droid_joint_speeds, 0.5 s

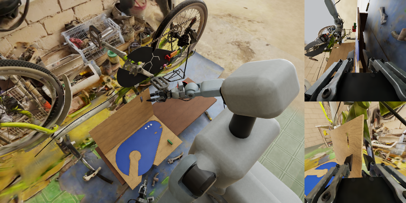R joints -31 41 -35 85 57 15 -21, 546 -45 349, 56 81 -14, 81 -58 -11, 34. L joints 68 -40 37 -47 71 -15 -86, 208 266 154, 54 -84 -3, -7 -1 -100, 26. Camera -18 423 1436, 41 -36 -84, -67 -74 0

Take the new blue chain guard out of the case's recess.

[0.00, 0.00, 0.00, 0.00, 0.00, 0.00, 0.00, 0.67, 0.21, -0.17, -0.64, 0.10, 0.47, -0.09, -0.03, 0.74]
